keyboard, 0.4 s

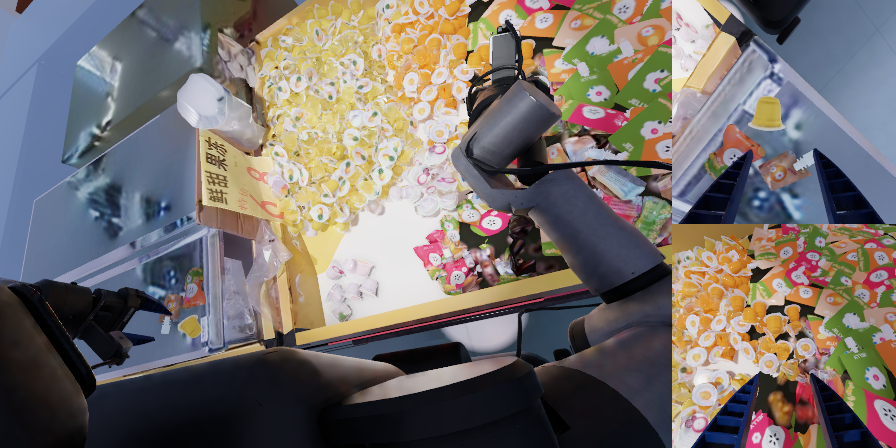R 11 640 431, 8 68 73, 99 4 -15, 51. L -705 483 8, 2 99 -13, -58 -10 -81, 60. Camera 853, -47 84 29, 87 49 0

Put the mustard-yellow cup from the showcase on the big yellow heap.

L> d26 r1 w2 i1 e3 l3
